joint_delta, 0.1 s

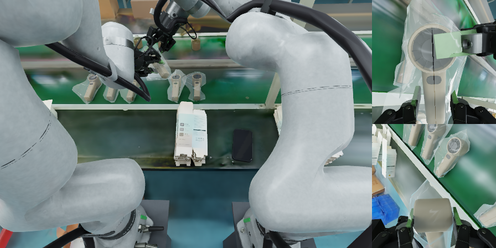R joints 4 55 30 -58 20 105 -16, 650 189 217, -31 61 -73, 46 -58 -67, 52. L joints 12 3 -12 -138 -91 148 53, 579 159 196, 54 -54 -64, 22 -64 73, 42. Camera -110 5 717, 59 4 -80, 3 -100 -3

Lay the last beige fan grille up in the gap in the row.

R500500500500499501498459 L495500492499489522501459
